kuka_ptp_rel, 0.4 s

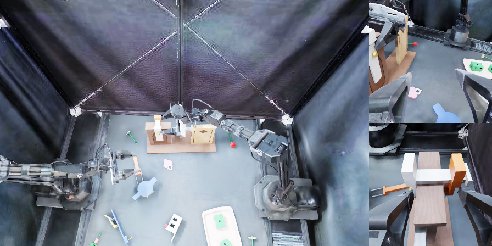R joints -40 24 0 85 41 -103, 273 81 198, -8 92 -38, 100 9 1, 61. L joints 11 -44 73 -15 -21 3, 77 168 237, 27 -95 -15, -94 -29 18, 62. Camera -240 -37 1267, 44 1 -90, 4 -100 1

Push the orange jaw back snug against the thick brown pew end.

R: PTP_REL {A1 0.33, A2 -0.65, A3 2.18, A4 1.38, A5 -0.75, A6 -1.59}
R: GRIP(62.1)
